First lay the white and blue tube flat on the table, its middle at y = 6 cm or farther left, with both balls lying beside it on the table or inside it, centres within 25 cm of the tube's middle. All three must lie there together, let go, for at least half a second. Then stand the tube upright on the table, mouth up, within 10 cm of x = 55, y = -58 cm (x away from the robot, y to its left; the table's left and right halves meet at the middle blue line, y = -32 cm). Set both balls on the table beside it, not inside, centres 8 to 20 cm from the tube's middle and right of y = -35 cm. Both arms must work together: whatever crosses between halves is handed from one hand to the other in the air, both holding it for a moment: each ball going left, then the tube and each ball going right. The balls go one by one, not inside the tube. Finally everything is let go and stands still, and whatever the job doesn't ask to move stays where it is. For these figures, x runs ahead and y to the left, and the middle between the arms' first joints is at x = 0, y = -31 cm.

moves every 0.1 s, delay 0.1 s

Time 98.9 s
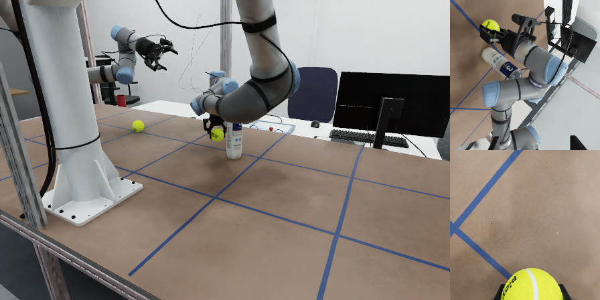C523 R490621577500600500597500522068 L443530569585541466553427544087

L476592580520491526500
L462600585520492529500
L466581569516494524500
L451591576517495529500
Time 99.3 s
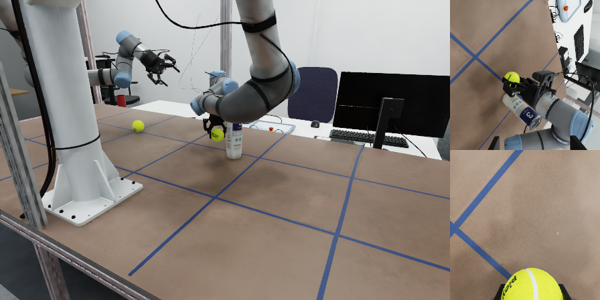C523 R489621577500600500597500522068 L439553588576563482564433537087

L435597580516497533500
L444578564512498527500
L428584568512499531500
L415586568511501533500
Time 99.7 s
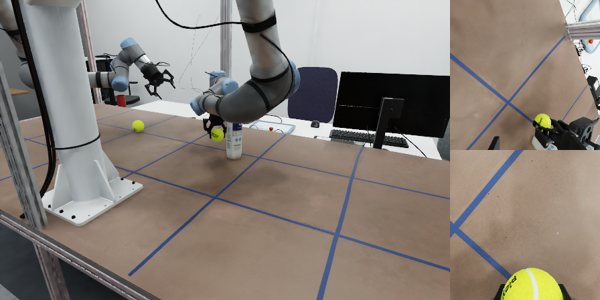C523 R489621577500600500597500522068 L427574605559581494578446531087

L429567554508501527500
L416569554507502529500
L407567551505502531500
L398566548503503532500
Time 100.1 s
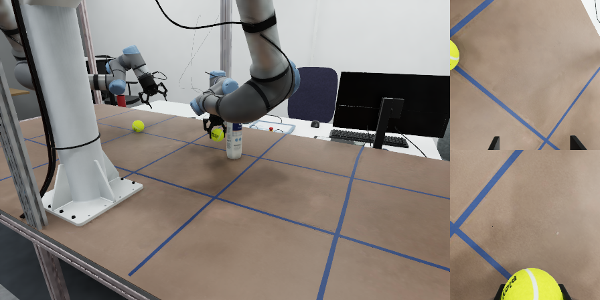C523 R489621577500600500597500522068 L409592619537593500589464526087

L418551537502502525500
L419545531500503524500
L425537526499502521500
L432531521498502519500
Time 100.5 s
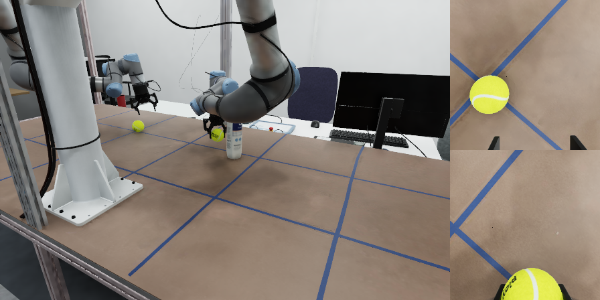C523 R490621577500600500597500522068 L388606629515599501596485524087

L445524516498502515500
L462515511499501511500
L476509507499501506500
L487505505500500504500
